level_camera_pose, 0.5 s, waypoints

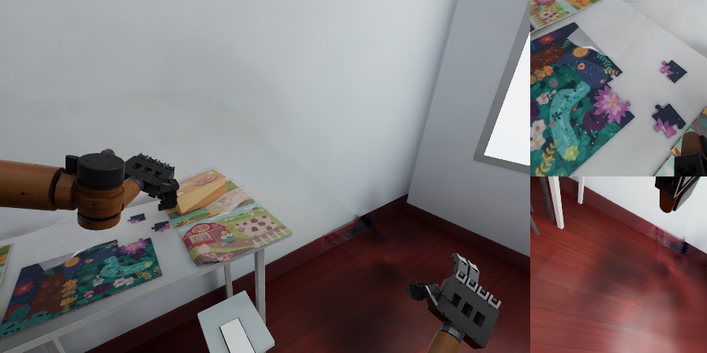R 519 665 582, -13 71 69, -99 -3 -16, 150, tips -94 -46 167, -184 -206 115, -160 -231 111, -37 -90 42, -19 -109 34. L -357 424 733, -20 97 10, -54 -20 82, 55, tips -96 73 150, -106 129 154, -82 148 152, -37 91 42, -18 109 35. Base. Camera 524, 0 42 91, 100 1 0
R630666395487571569401497484150t500500500i500500500m500500500r500500500l500500500 L411606433480597510446480582055t500500500i500500500m500500500r500500500l500500500 B500500500

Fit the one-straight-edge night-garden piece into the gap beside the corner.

Rm500500501 L407622441474596513444474579054t500499501
